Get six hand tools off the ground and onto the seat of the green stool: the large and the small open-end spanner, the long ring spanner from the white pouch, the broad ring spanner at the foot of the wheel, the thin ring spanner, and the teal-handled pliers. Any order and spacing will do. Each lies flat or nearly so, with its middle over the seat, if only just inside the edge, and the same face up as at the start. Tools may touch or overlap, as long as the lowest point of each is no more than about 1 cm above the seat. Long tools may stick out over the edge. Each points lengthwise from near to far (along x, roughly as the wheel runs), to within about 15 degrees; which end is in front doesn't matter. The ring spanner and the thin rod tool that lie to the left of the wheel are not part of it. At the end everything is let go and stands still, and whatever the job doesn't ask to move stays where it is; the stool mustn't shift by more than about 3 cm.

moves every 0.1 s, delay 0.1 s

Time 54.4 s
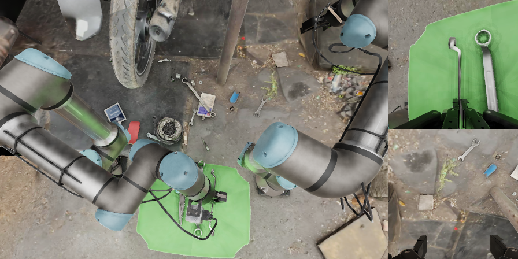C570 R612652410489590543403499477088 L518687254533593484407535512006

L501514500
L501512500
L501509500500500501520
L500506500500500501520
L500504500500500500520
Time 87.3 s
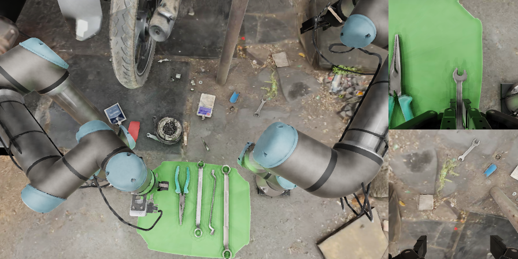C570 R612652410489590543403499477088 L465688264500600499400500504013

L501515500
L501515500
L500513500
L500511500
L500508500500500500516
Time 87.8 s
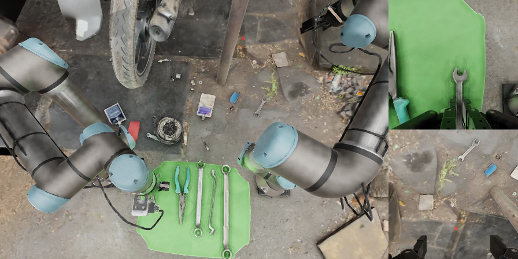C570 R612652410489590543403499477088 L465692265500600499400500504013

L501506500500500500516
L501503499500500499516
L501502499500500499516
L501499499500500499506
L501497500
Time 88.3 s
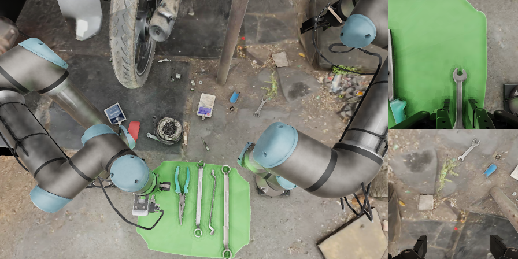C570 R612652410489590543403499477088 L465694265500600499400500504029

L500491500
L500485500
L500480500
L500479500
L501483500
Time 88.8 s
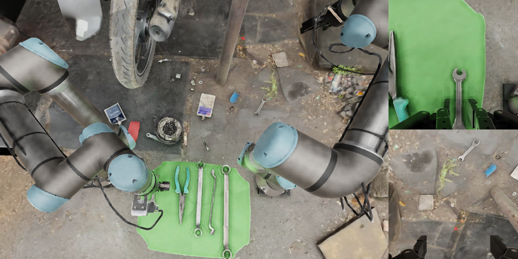C570 R612652410489590543403499477088 L465691265500600499400500504029

L501488500
L501493499
L501496499
L501498500
L500498500
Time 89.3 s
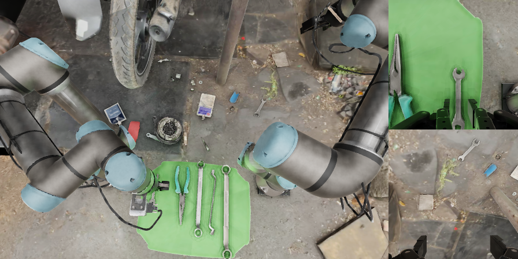C570 R612652410489590543403499477088 L465688265500600499400500504029

L500499500
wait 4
L502500500
L509498502
L520494505500502500500
L534490509500503499500
L548487516500505499500
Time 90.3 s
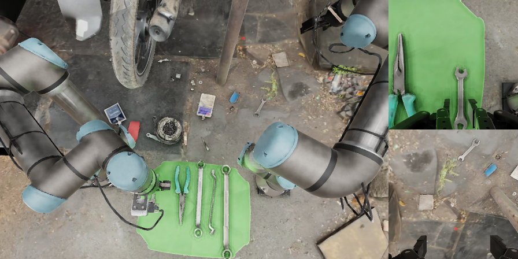C570 R612652410489590543403499477088 L467687265500600499400500505029

L562485524500506499500
L576484534501507498500
L587485547501508498500
L597487561501509498500
L603492578502509498500
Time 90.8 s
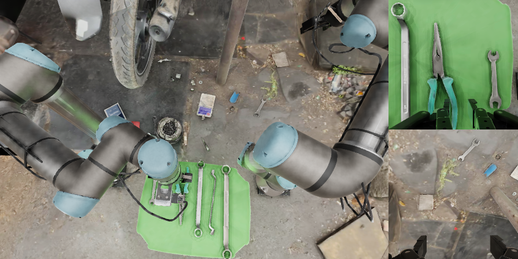C570 R612652410489590543403499477088 L486683273501600499401502511029

L580495565501507498500
L581500579502507498500
L581504594502508499500
L563505578502506499500
L566509596502507499500
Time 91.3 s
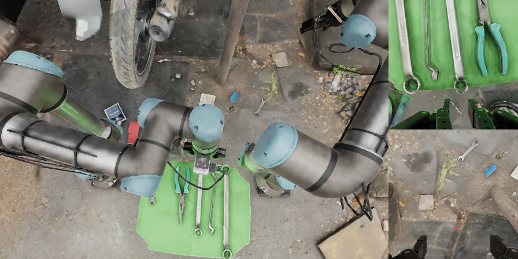C570 R612652410489590543403499477088 L512681294503600501402503519029

L564514612502508499500
L549513593502506499500
L548517610502507499500
L542522621502507500500
L531518599502506500500
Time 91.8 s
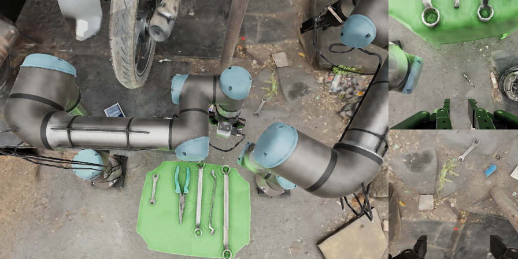C570 R612652410489590543403499477088 L530685324504600503404503526029

L527522609502506500500
L520524613502506500500
L515526617502506500500
L509527613502505500500
L504524599502505501500
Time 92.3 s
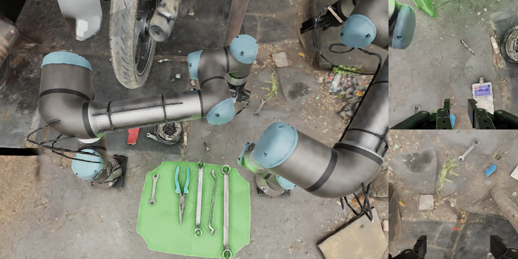C570 R612652410489590543403499477088 L538691357504600504405503532029

L501519575502503501500
L499513549
L499507529
L500504515
L500502508
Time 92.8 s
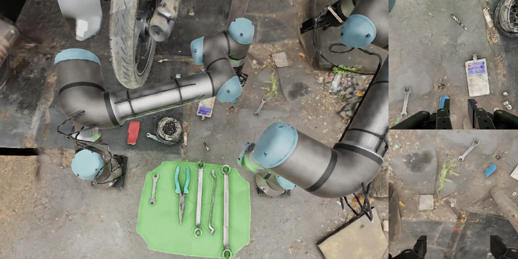C570 R612652410489590543403499477088 L539697377503600506406501535029

L500501504
L500501503
hold
hold
hold
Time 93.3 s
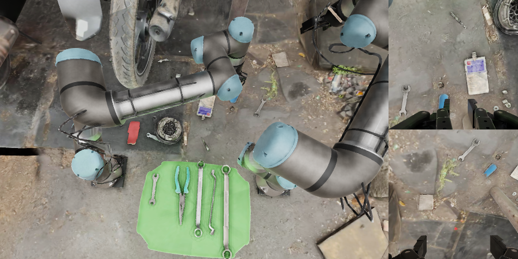C570 R612652410489590543403499477088 L539697379503600506406501535029

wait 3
L506502500
L521510503500502500500
L544523507500503500500
L569540510500505500500
L592558513501506500500
L608577513501507500500
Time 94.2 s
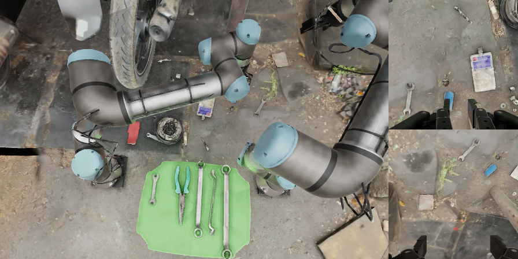C570 R612652410489590543403499477088 L547702381504600506407501537029

L587565510501506500500
L589578508501506500500
L587588505501507500500
L587599503501507500500
L568581501501506500500
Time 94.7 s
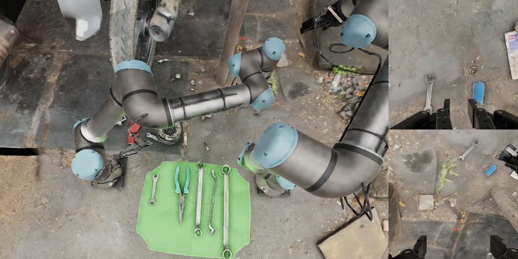C570 R612652410489590543403499477088 L576724384504600507410501543029

L560581499501506500500
L549572497501505500500
L538560497500504500500
L526543497
L515527498
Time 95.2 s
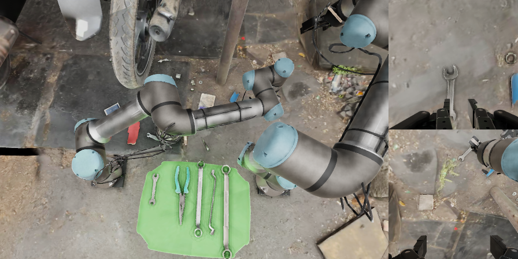C570 R612652410489590543403499477088 L594747384505600508412500548029

L508514498
L504507498
L502503498
L501502498
L501501498
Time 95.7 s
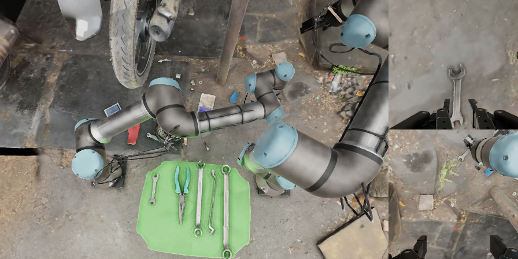C570 R612652410489590543403499477088 L596752384505600507413500549029

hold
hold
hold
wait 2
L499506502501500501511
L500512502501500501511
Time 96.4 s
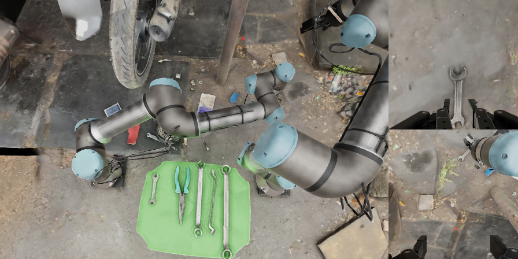C570 R612652410489590543403499477088 L597752384505600507413501549029

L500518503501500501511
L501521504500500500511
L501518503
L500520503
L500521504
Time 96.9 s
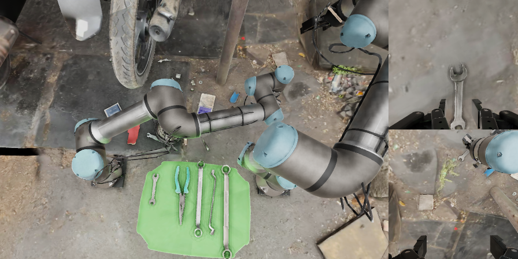C570 R612652410489590543403499477088 L597756384504600508413500549040

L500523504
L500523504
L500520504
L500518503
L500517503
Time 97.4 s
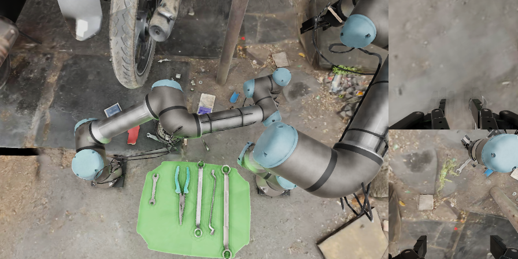C570 R612652410489590543403499477088 L597762385504600507413500549040

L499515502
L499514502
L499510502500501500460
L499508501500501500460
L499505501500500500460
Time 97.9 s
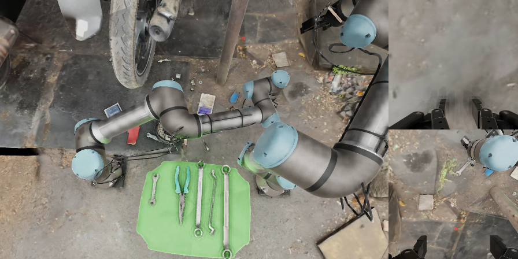C570 R612652410489590543403499477088 L597766385505600507413500550040

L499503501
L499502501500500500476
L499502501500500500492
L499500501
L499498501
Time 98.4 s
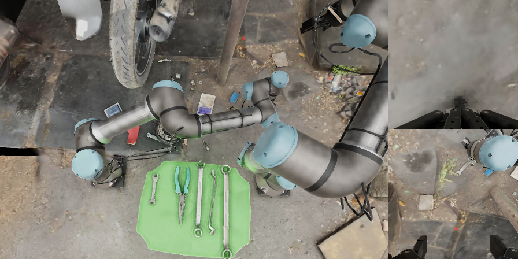C570 R612652410489590543403499477088 L597767385505600507413500550000

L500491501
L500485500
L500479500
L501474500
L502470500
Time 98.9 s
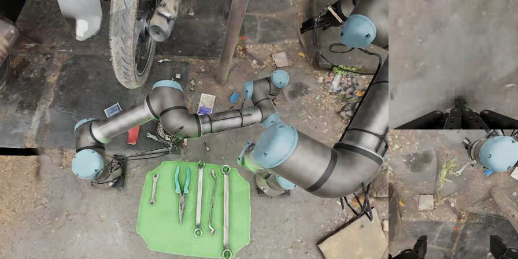C570 R612652410489590543403499477088 L597766386504600507413500550000

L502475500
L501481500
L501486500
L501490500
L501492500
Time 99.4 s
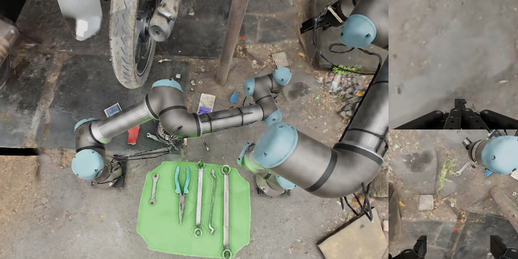C570 R612652410489590543403499477088 L597761386504600507413500550000

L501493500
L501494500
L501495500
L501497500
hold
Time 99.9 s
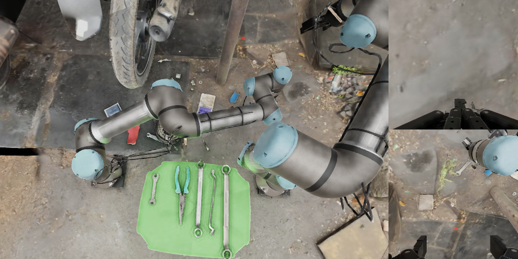C570 R612652410489590543403499477088 L597759386504600507413500550000

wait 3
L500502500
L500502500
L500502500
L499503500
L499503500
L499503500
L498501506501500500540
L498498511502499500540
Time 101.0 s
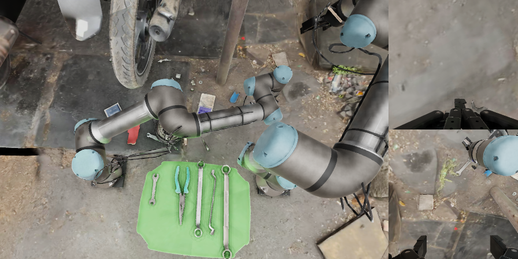C570 R612652410489590543403499477088 L597758386505600507413500550000

L497495516503499499540
L497492520503499499539
L498490521503499498524
L498489520503499498509
L498490518502500498500
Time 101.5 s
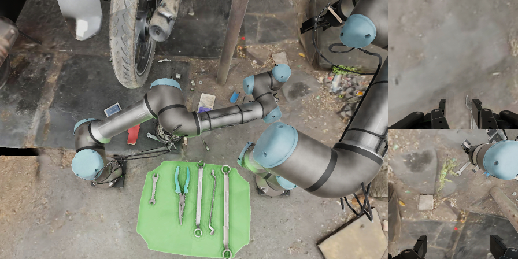C570 R612652410489590543403499477088 L596758390505599509413500549040

L498490516502500498500
L499490515
L499489514502500499500
L499489513502499499500
L499490512
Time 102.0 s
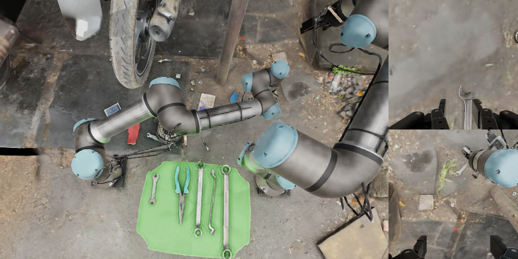C570 R612652410489590543403499477088 L596756394506599511413500549040

L499493511502499499500
L499494510
L499495509
L499495509
L500495508
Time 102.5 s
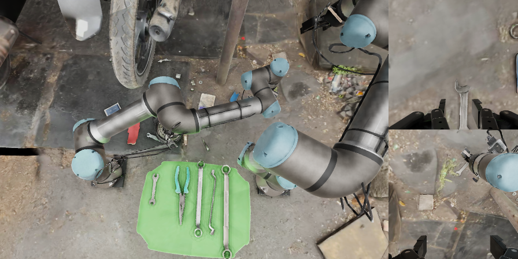C570 R612652410489590543403499477088 L595755397507599513413500549040

L500495507502500499500
L499496507
L499496506
L499496506
L499494506
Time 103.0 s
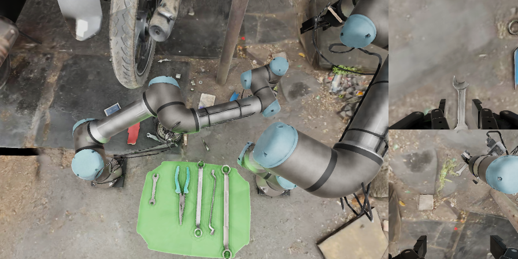C570 R612652410489590543403499477088 L595755399507599514413499549040

L500493505
L500493505
L500493505
L500494505
L499495505501500499500
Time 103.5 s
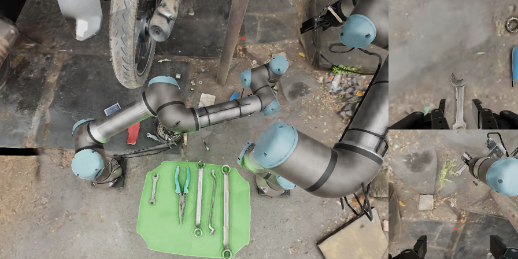C570 R612652410489590543403499477088 L595754400507599514413500549040

L499496505
L499496505
L499496504
L500494503
L500494503
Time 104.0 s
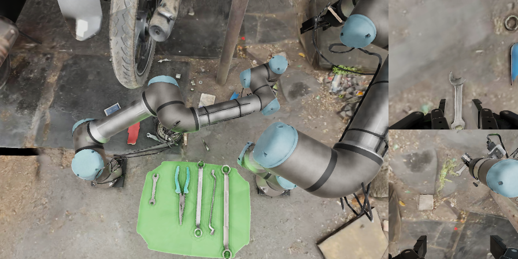C570 R612652410489590543403499477088 L595754401508599514413500549040

L500494502
L501494502
L501494502
L501495501
L501496501
hold
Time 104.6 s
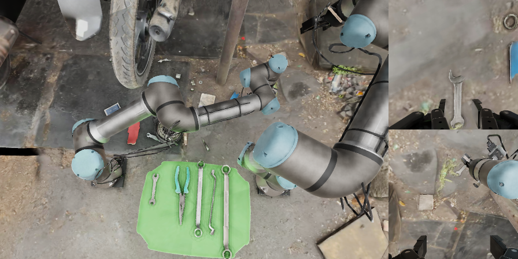C570 R612652410489590543403499477088 L595753402508599515413500549040

hold
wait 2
L499502499
L499502499
L499502499
hold
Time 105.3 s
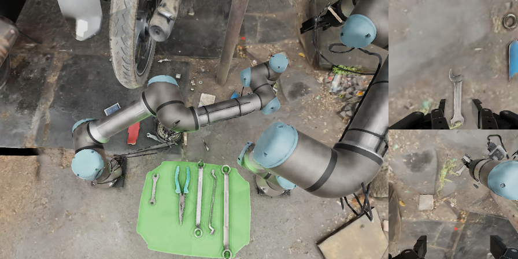C570 R612652410489590543403499477088 L595752402508599515413500549040

hold
hold
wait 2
L501505501
L501512501
L501518502500499500500
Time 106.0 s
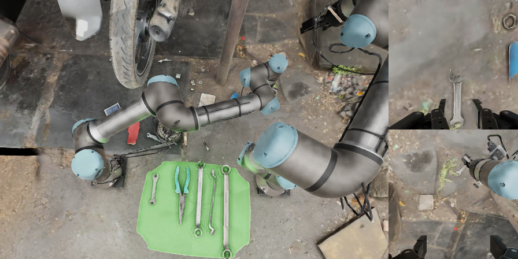C570 R612652410489590543403499477088 L595753402508599515413500549040

L500524502
L500528502
L499529503
L499529503
L499529503
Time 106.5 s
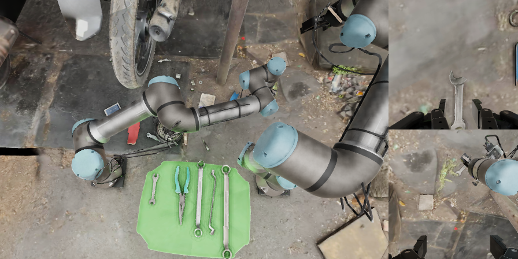C570 R612652410489590543403499477088 L595758402509598515412500548040

L499527503
L499525503
L500521502
L500518502
L499515502500499501460
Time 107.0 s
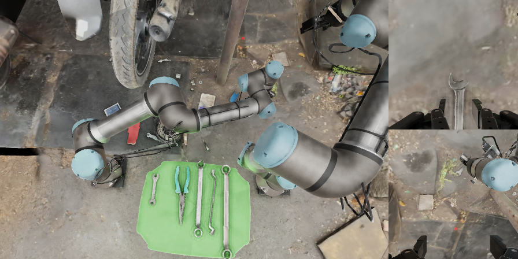C570 R612652410489590543403499477088 L595764403509598515412500548040

L499511502500499500460
L499508502500499500460
L499506502
L499506501500500501476
L498503499500500501491
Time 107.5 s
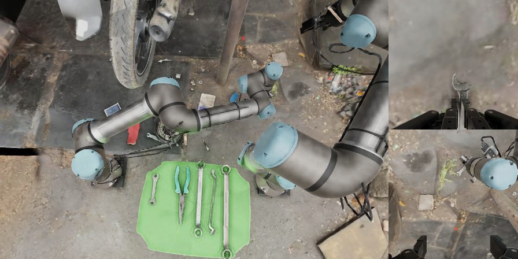C570 R612652410489590543403499477088 L596766403509598515412501547005

L498501500
L499500500
L498496496
L498492491
L499488487
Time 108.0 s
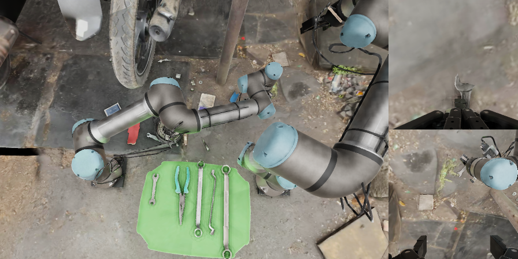C570 R612652410489590543403499477088 L595766403509598515412500547000

L499484485
L499483484
L499483483
L499482483
L499486486
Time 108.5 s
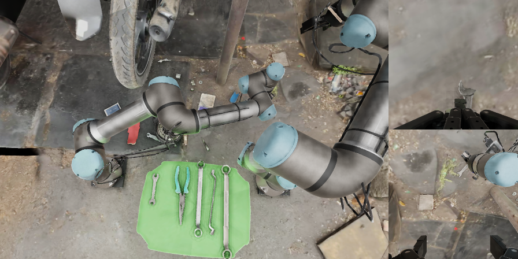C570 R612652410489590543403499477088 L595761398508598515412500548000

L499491490
L499495494
L500498497
hold
hold
